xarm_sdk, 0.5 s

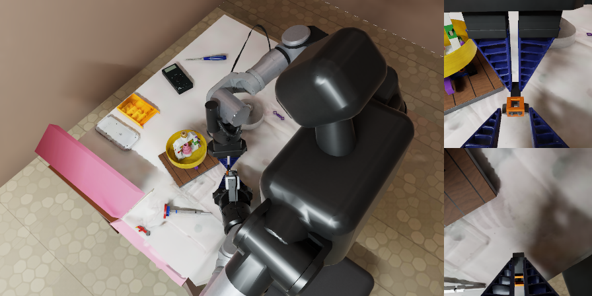R 292 -32 79, -6 7 -100, -72 -69 0, 11. L 263 -2 76, 66 -66 -34, -71 -71 -1, 32. Camera -42 415 1153, 32 -39 -86, -78 -62 -1
right.set_servo_cartesian([292.4, -32.1, 78.6, -179.7, 5.1, -46.0])
right.set_gripper_position(90)
left.set_servo_cartesian([263.2, -1.9, 76.1, -179.0, -70.0, -46.0])
left.set_gripper_position(261)

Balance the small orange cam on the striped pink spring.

right.set_servo_cartesian([292.6, -31.9, 78.6, -179.7, 5.1, -46.0])
right.set_gripper_position(0)
left.set_servo_cartesian([263.4, -2.5, 74.6, -178.8, -70.3, -46.0])
left.set_gripper_position(0)
